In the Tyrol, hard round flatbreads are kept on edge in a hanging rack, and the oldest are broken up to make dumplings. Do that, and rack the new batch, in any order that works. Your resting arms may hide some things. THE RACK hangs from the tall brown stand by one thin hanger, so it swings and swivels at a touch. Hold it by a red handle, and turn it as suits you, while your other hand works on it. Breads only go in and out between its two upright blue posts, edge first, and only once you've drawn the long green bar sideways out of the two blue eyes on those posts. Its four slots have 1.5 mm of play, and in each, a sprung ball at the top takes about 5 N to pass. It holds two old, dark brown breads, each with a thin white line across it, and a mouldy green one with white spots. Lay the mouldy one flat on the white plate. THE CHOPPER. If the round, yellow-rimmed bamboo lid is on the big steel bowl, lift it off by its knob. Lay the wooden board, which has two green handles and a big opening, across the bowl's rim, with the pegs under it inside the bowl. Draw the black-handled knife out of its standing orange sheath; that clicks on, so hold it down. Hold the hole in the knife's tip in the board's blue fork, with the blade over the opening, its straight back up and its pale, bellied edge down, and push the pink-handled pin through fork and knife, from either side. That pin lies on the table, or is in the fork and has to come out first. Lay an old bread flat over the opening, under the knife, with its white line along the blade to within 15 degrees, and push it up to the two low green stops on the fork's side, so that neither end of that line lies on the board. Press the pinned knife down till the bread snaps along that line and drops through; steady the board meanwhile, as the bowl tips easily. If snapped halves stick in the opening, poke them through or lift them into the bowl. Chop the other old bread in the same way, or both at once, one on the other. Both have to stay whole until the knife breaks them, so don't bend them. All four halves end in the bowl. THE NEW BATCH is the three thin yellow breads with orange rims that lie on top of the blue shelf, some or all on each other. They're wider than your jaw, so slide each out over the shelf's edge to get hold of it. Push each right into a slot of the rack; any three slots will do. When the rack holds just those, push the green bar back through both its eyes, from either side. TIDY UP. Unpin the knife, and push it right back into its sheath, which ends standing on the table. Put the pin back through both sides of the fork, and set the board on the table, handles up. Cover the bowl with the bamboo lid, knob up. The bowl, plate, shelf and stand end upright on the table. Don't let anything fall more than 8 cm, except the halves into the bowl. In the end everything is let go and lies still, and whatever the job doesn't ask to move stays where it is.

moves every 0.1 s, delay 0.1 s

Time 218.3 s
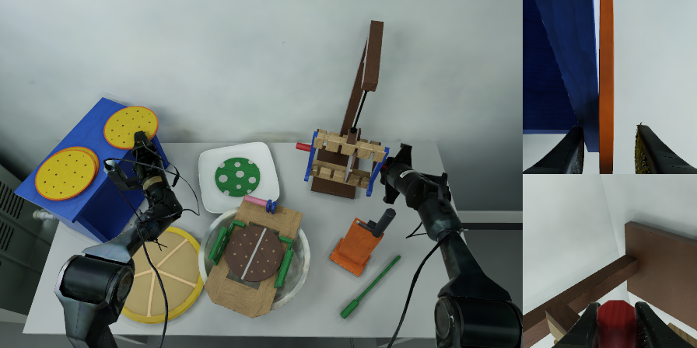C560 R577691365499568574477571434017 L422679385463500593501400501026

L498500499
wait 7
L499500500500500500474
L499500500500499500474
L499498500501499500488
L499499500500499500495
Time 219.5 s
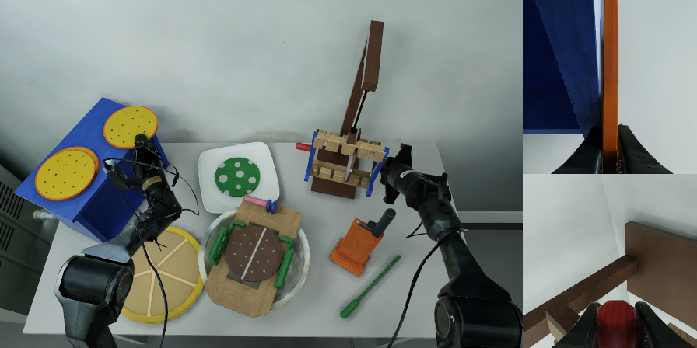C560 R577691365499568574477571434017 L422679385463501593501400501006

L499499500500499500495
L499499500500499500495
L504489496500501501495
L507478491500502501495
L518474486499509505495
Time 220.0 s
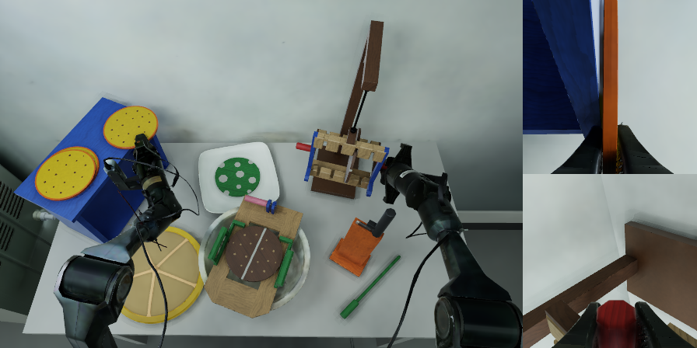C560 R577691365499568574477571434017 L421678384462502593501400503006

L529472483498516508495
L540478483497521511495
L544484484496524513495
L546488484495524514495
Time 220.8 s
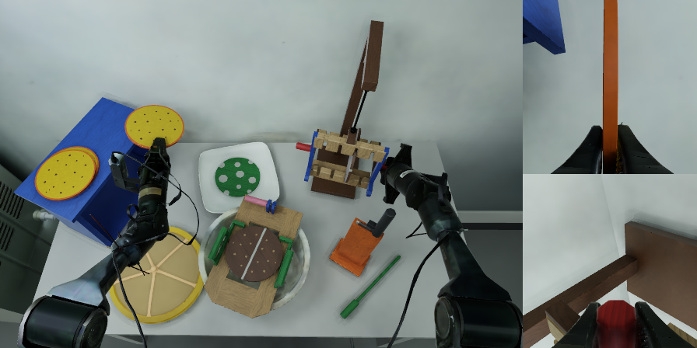C560 R577691365499568574477571434017 L440670373501507600527404506006

L545494479495522514495
L547495477494522514495
L548496476494522514495
L550497474493521515495
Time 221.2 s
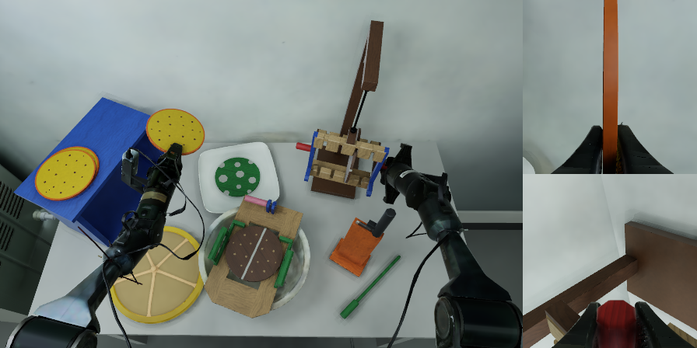C560 R577691365499568574477571434017 L453670366524517596544410505006

L551496473493520516495
L538494480496514512495
L537492481496512512495
L539491479495512513495
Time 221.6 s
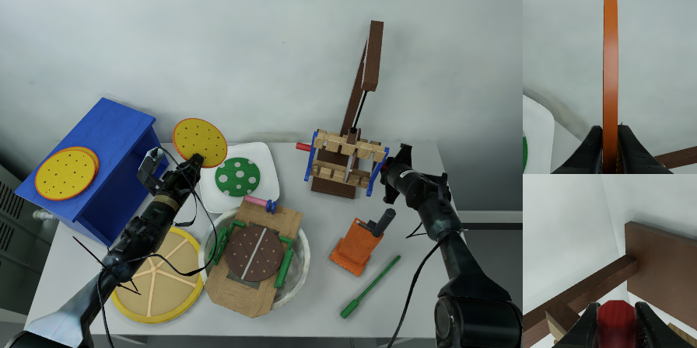C560 R577691365499568574477571434017 L463671360534527590556417504006

L535491481496511511495
L536491479496511512495
L539491477495512513495
L533491479496510511495
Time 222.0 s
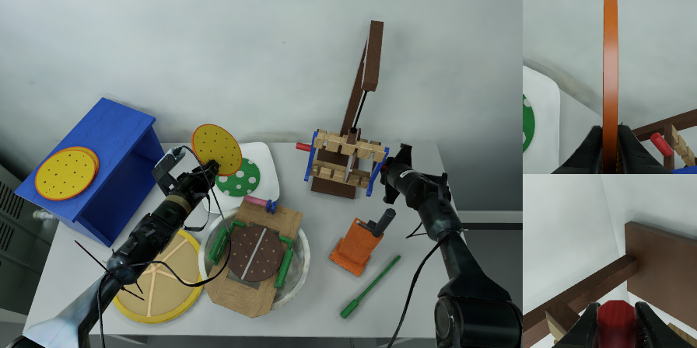C560 R577691365499568574477571434017 L473671355539538584568426503006

L534492478496511513495
L536492476496512513495
L533493478497511511495
L535496477498510512495
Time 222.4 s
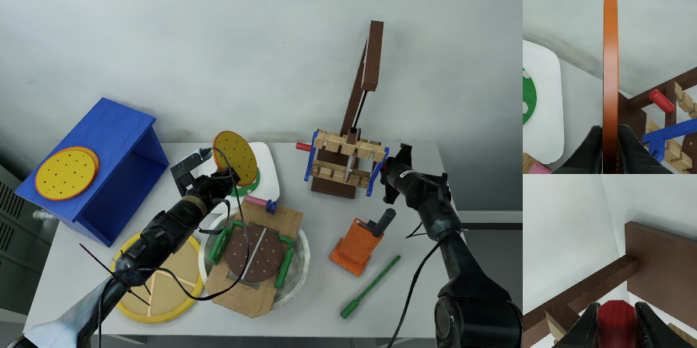C560 R577691365499568574477571434017 L483669348542548577577436498006

L537499477499510514495
L536500479499509514495
L536503479501507514495
L538505478504506515495
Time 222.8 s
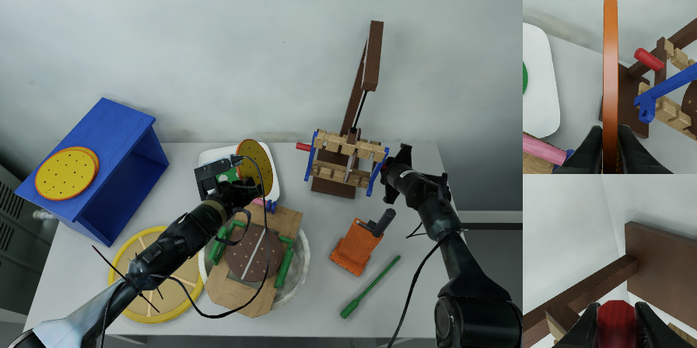C560 R577691365499568574477571434017 L495670341541555573586451489006

L537505479505505514495
L538505480508504514495
L539505481510504514495
L535504482510503513495
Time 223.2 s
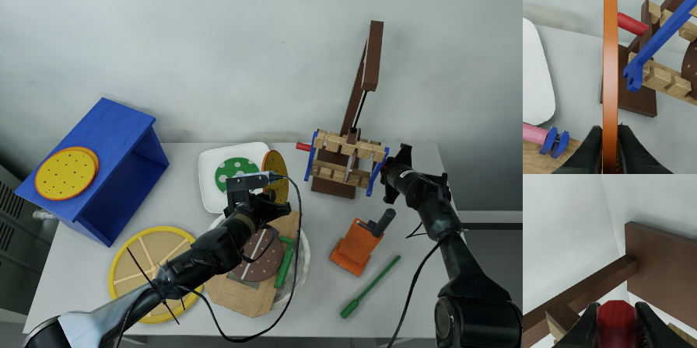C560 R577691365499568574477571434017 L505673335537556574592464481006

L536504484512502512495
L537504485514502512495
L532503487513501510495
L534503489515501510495
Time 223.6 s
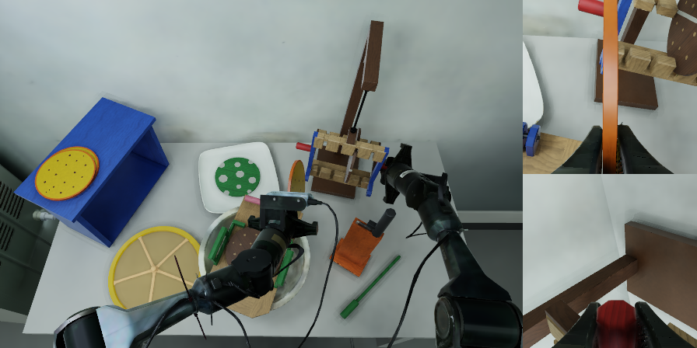C560 R577691365499568574477571434017 L517678330533551579594480474006

L533503491516501510495
L529501493515500508495
L526500496514500506495
L522497499513500504495
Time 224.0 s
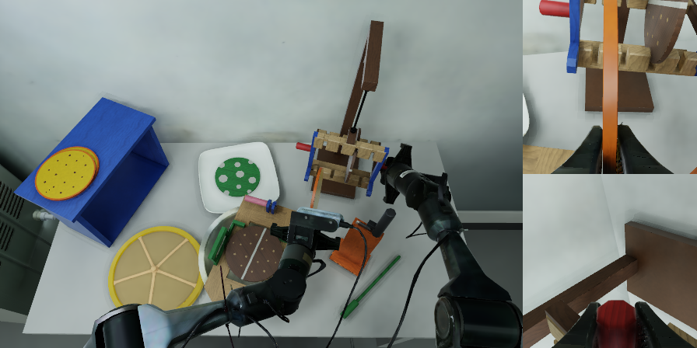C560 R577691365499568574477571434017 L526682328530544585595494470006

L519495500512500503495
L516494499510500503495
L512493501507500501495
L508491503505499500495
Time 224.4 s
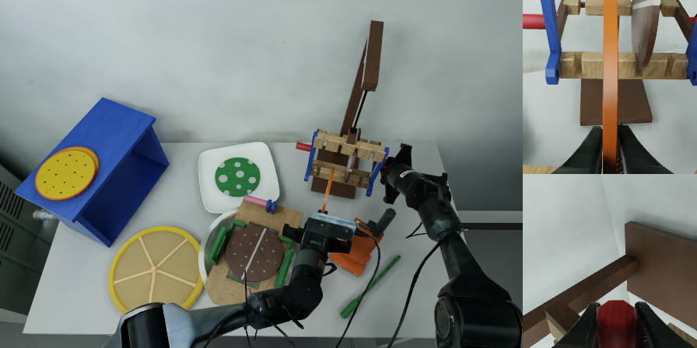C560 R577691365499568574477571434017 L532684329529538588595500468006

L506490504504499499495
L505490506504499500495
L504491506504500500495
L503492506504500500495
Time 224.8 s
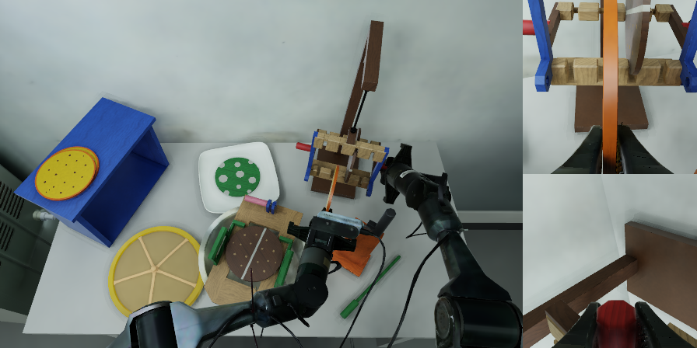C560 R577691365499568574477571434017 L534683331529537588595500469006

L502492503503500499495
L503491500
L503491498
L503491498
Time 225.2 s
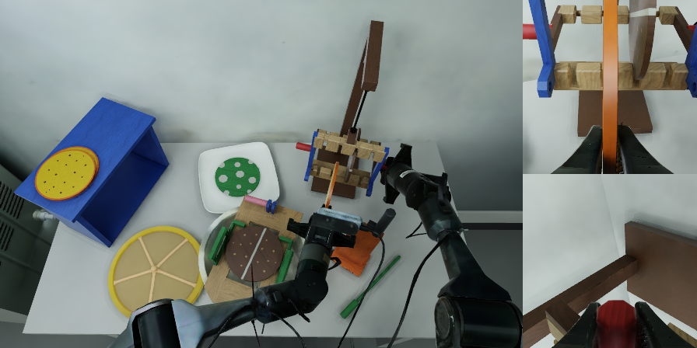C560 R577691365499568574477571434017 L533683332529536589595501469006

L503492498
L503491498
L502493498
L501495499
L500497499
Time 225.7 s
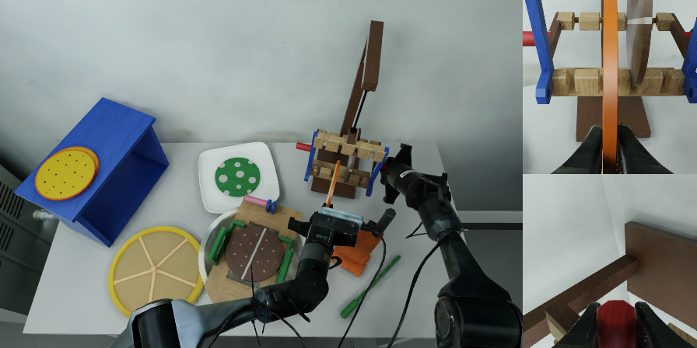C560 R577691365499568574477571434017 L534682333530535589595501468006

L500498498
L500499498
hold
hold
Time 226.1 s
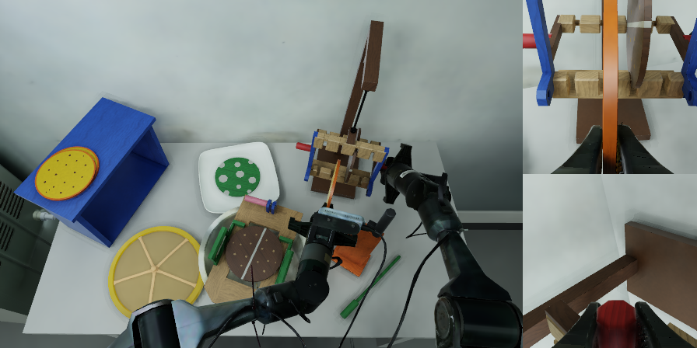C560 R577691365499568574477571434017 L534681332529534589595501469006

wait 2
L499501503500500500506
L499502506
L499502507
L500503509
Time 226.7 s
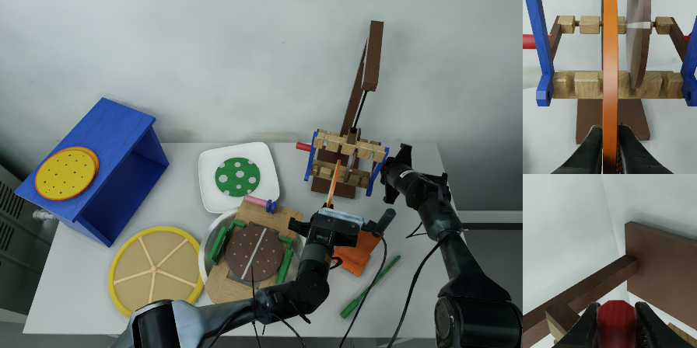C560 R577691365499568574477571434017 L534681333529534589595501469006

L500504510
L500504510
L502504510
L503503510
